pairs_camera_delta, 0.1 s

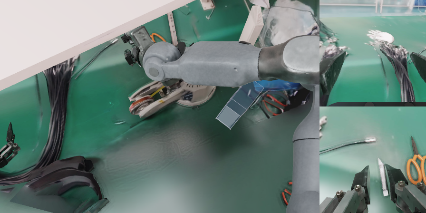R -96 -184 1218, -35 -24 91, 80 -58 15, 24. L -429 51 978, -11 -81 58, 99 -12 2, 88. Camera 1174, 0 -34 -94

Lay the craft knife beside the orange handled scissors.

R: position x=-2 y=+3 z=-18 rotation rx=+2.2 ry=-1.3 rz=+0.0 grip=+2
